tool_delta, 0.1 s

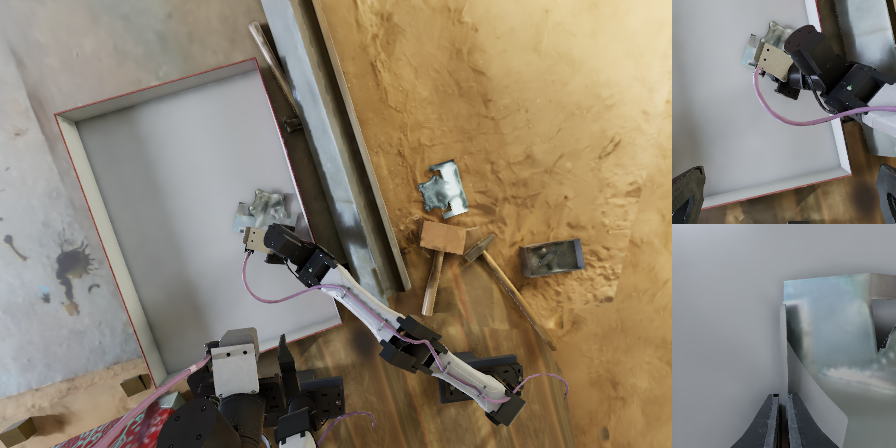R -134 880 -82, -67 73 14, 22 2 97, 4. L -92 491 -215, -2 90 44, 99 -3 11, 90. Camera 904, 8 100 -5, 100 -8 0

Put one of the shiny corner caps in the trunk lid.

R502498500501501500496 L500500500
